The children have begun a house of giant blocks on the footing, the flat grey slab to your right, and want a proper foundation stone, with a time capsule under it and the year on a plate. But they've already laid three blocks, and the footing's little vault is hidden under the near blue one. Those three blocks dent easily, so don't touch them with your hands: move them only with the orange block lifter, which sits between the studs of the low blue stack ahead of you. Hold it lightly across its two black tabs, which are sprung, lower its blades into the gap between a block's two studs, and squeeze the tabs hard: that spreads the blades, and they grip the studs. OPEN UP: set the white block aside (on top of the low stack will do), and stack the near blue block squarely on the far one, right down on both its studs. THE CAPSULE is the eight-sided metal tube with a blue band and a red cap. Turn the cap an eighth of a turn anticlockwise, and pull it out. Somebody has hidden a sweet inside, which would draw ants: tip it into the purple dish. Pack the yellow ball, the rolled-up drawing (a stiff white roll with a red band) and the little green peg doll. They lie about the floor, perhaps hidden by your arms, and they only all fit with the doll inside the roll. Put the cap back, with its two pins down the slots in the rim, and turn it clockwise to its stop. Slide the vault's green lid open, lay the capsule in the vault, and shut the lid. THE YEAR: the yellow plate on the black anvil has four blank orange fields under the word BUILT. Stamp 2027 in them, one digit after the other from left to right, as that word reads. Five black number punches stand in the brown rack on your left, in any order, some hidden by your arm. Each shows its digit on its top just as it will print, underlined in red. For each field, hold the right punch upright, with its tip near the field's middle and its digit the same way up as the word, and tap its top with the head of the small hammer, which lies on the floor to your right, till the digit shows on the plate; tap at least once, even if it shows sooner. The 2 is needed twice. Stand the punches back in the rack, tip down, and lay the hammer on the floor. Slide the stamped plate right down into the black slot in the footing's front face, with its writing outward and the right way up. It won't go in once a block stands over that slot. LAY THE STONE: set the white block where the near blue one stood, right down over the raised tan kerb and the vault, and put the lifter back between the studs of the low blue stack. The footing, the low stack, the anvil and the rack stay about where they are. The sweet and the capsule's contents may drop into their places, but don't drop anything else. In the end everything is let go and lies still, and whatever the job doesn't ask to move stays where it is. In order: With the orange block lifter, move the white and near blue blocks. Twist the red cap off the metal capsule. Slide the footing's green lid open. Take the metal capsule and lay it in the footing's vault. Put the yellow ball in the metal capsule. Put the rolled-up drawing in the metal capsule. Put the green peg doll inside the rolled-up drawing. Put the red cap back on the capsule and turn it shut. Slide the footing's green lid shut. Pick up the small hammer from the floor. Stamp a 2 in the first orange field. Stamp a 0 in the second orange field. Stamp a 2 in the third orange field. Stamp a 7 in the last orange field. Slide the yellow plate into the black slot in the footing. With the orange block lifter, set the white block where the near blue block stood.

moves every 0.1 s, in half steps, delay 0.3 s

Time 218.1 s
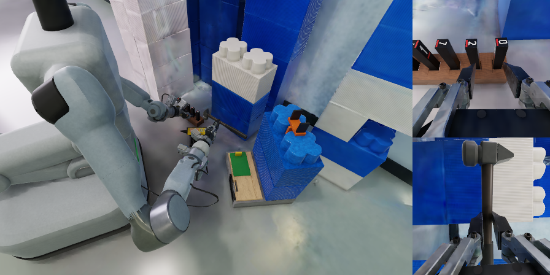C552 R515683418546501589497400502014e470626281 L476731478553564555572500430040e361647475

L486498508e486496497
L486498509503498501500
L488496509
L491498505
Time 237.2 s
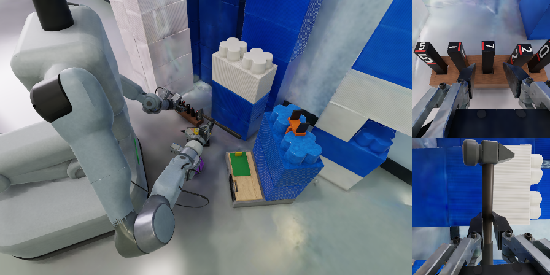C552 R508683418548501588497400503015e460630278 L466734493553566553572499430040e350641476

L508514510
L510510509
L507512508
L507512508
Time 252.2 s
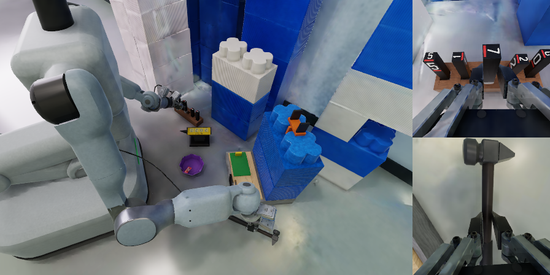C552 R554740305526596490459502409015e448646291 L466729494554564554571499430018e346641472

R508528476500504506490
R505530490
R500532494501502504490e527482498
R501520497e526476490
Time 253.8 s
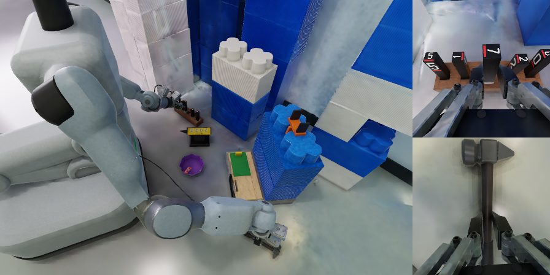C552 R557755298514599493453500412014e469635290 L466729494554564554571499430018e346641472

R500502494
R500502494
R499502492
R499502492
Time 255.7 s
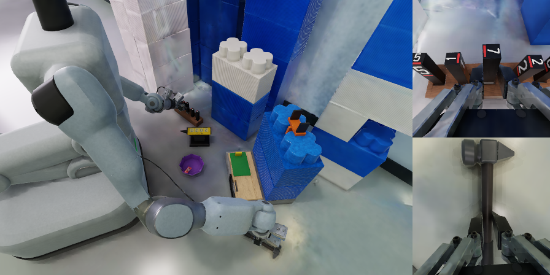C552 R557755298514599493453500412014e470634290 L469735497554565554571499430018e350644472

R500502494 L500516500
R500502494 L500514500
R499502492 L500508500
R499502492
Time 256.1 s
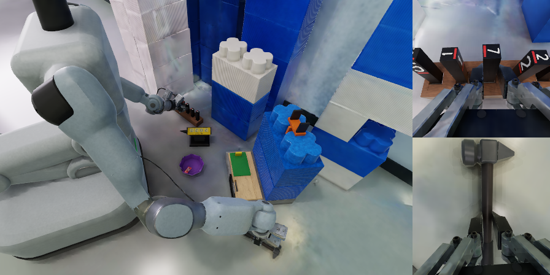C552 R557755298514599493453500412014e470634290 L469738497554564554571499430018e351644471

R500502494
R500502494
R500502494
R499502492
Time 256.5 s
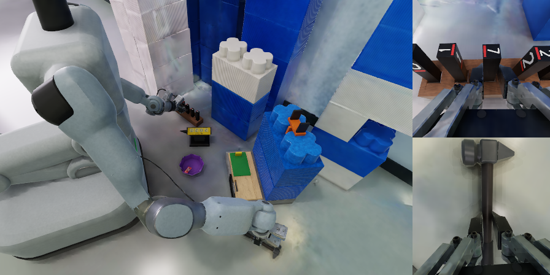C552 R557755298514599493453500412014e470634290 L469740497554564554571499430018e351645471

R499502492
R500502494
R500502494
R500502494
R500502494
R500502494
R500502494
R500502494499500498531 L500500500500500500517
R500502494499500498531 L500500500500500500517
R496502495500500500526 L500500500500500500514
R496502500500500500509 L500500500500500500505
R496456501 L477468474
R498410501e485458439 L455436449499500503500
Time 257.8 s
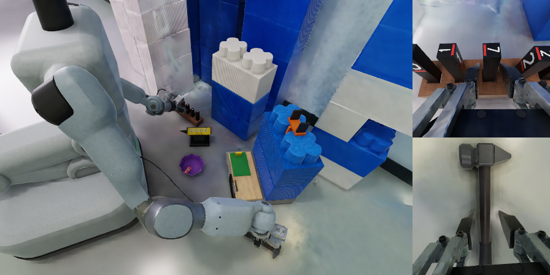C552 R557755297515599492453500412039e469633289 L469740497554564554571499430031e351645470

R496402523506496493481e476448426 L469410437489504511500
R484424547511492489481 L496394444481504518500
R462464568517492487486 L517392461482504513500
R463482570518492485500 L519408465484504508500
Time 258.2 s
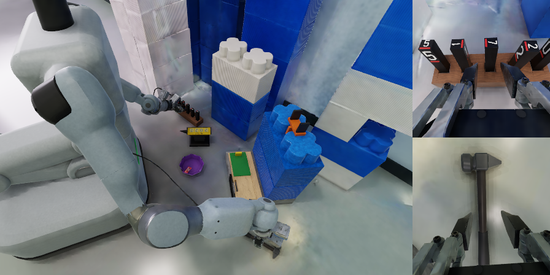C552 R557744297516598493451501413042e466629282 L463733491551567553571501430034e346642471

R456492570518492487500 L513422472485502512500e505506496
R469496548512494491500 L513444482491502505500e505510492
R472494545512494491500 L515442484491502504500
R471490558515494488500e476482477 L501442476488502513500
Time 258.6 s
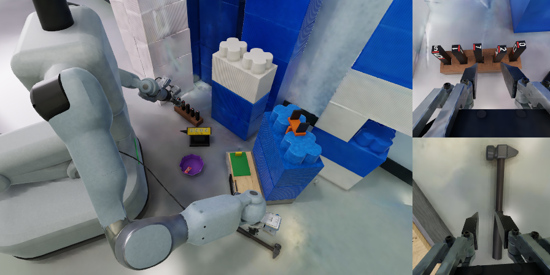C552 R552736309526596504456515411026e459623271 L462716483543580543570501428034e344638475

R461492566517494487500 L514420475487502511500
R467498547512494493500 L514444482491502505500e536500533
R465498543513494495500 L515444484491500504500e544492547
R471492552515494490500 L504440477488502513500
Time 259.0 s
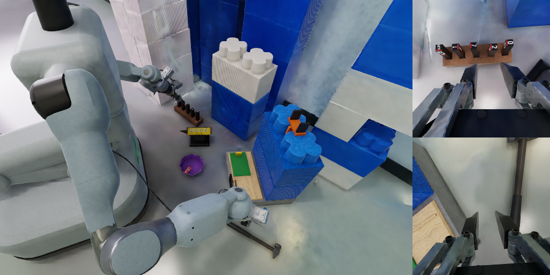C552 R547734319534593514461528412026e454621267 L463705478536586536569502427034e348640475

R460492564520492490500 L515422473487504511500
R470496544513496495500 L513442495498504505500
R473496540511496496500 L508474510504504500500
R471490558519494493500 L500500494
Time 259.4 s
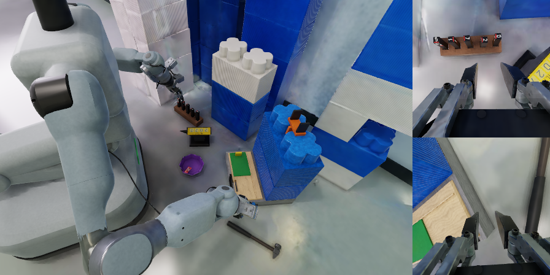C552 R542732330540588526467540415026e449619264 L463694472528592526569499428034e359636488

R460492569523492493500 Le512474519
R472498539512494498500e477512500 Le516470524
R473496540513494499500e477514502
R470490556520494497500
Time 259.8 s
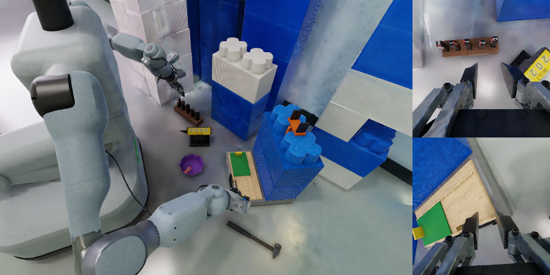C552 R536730341543582537472551419026e446619263 L465689472528593525568500427034e369623504

R459492567524492495500
R473498540515494499500 Le512478515
R472498539513494501500 Le515474518
R469492554521492498500
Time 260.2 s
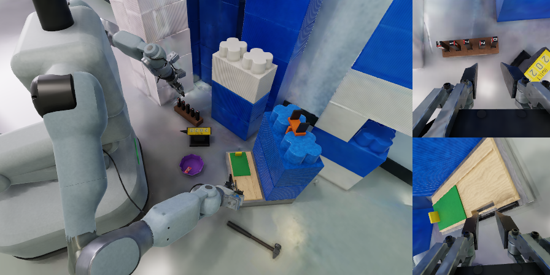C552 R531728351543576549477562424026e442622263 L465689473528593526568500426034e371619507

R459494567523490498500
R471502537513494499500
R474498538513494501500 Le511482511
R469494553520490501500 Le514478514
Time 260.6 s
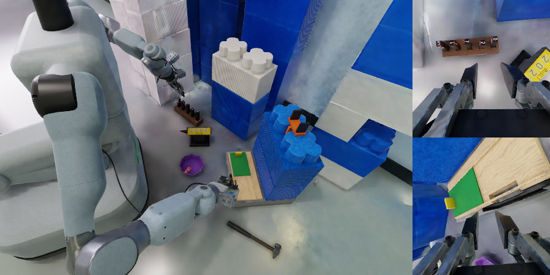C552 R526726361542568560482571432026e440624264 L465689473528593525568500426034e373616509

R460494564523488500500e482532520
R463494561522488500500e483534524
R465494560522488502500
R471494554522490500500 Le510486509
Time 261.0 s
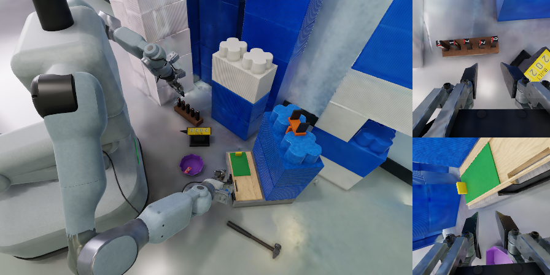C552 R520725372538559571487579441026e438627267 L465689473528593525568500427034e374613511

R469494554522488500500 Le512482510
R463494559522484500500
R471496552518486502500
R471496552518486502500
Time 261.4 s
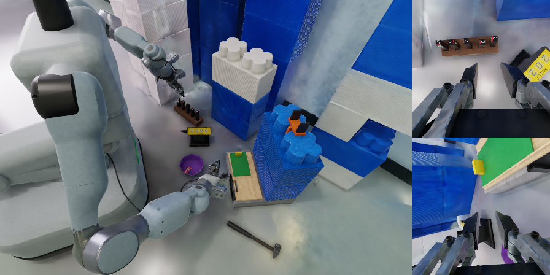C552 R514723384532547583492588453026e437634272 L465689472528593525568500427034e375612512

R467492560522482502500
R472496549518484502500 Le512484508
R475498548518484502500 Le512480510
R469494554520480503500
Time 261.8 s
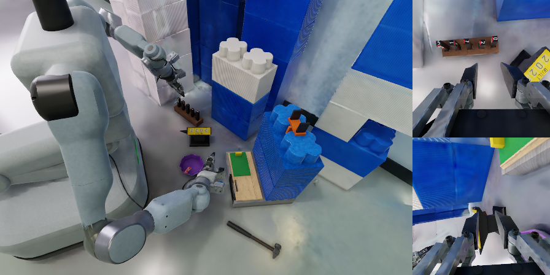C552 R507720396522534592496594466026e439639278 L465689473528593525568500426034e376611512

R475496546516484502500e541514534
R479498540515484501500e546510536
R475498542515482501500
R474498544514484503500 Le509486507
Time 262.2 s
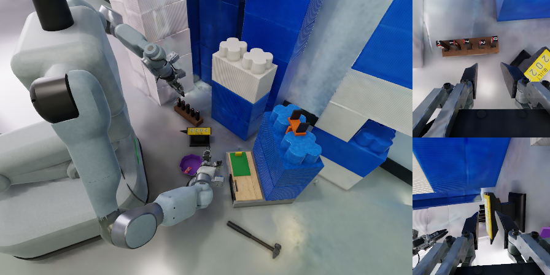C552 R501718407510520597499598480026e444644286 L465689473528593525568500426034e377608514

R486500525507490502500 Le512484508
R489502517507492502500e532500522
R488498520509492501500e535500525
R485500523507490502500
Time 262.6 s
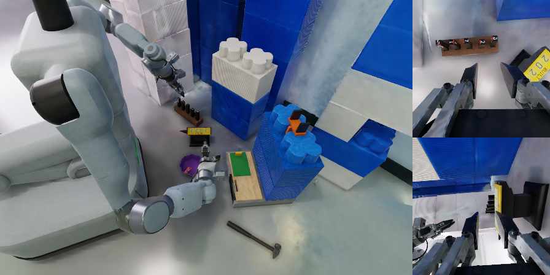C552 R497717415499510599500599490026e451647294 L465689472528593525568500427034e378607514

R487500518505492502500
R492502514504494500500
R492500512504494500500 Le511486506
R492500512504496500500e524496517 Le512484508
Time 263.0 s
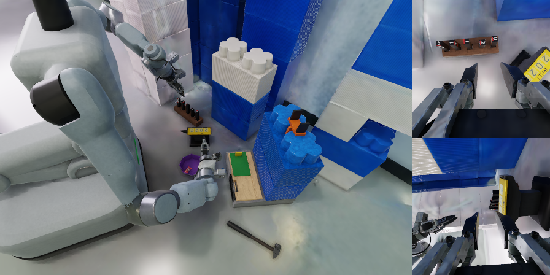C552 R495716419493505600500600495026e456647299 L465689473528593525568500426034e379606515

R492500512504496500500e526496518
R488502509503494501500
R493500505
R496500501
